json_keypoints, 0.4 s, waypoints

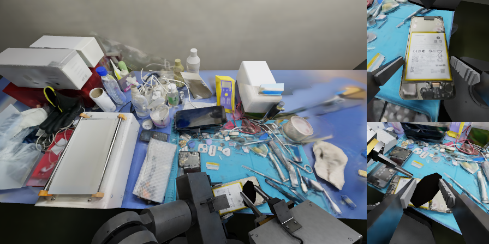R 450 -67 78, 67 30 -68, 40 -92 -2, 35. L 437 -7 26, 18 -67 -72, -97 -26 0, 74. Camera 434 93 466, 50 4 -86, 3 -100 -3
{"right": {"points": [370.6, -102.8, 160.3, 439.5, -41.6, 78.7, 461.4, -92.2, 77.9]}, "left": {"points": [416.1, 72.7, 113.3, 392.2, -19.1, 26.2, 482.6, 4.8, 26.4]}}

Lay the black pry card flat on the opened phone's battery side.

{"right": {"points": [368.7, -101.2, 160.0, 438.3, -41.2, 78.5, 459.0, -88.9, 77.6]}, "left": {"points": [415.7, 73.2, 109.0, 396.8, -17.2, 21.8, 477.0, 4.6, 21.5]}}
